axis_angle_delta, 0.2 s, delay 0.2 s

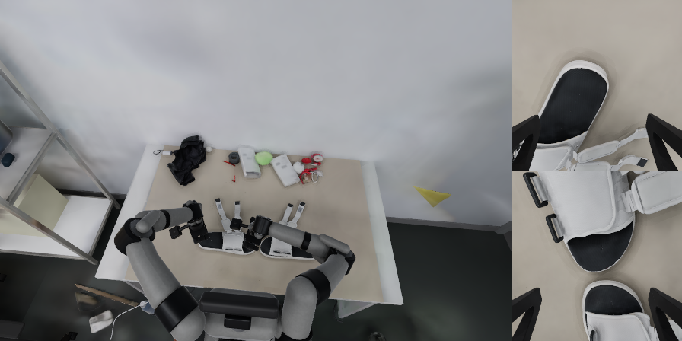R 342 -2 124, 3 18 -98, 98 -18 0, 90. L 348 237 129, 5 6 -100, 86 50 7, 88. Camera -98 -26 1292, 57 3 -82, 9 -100 3

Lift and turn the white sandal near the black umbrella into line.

left position: -0.2 0.1 0.3; rotation: -0.39 -0.21 0.90 0.6; gripper: 9.0
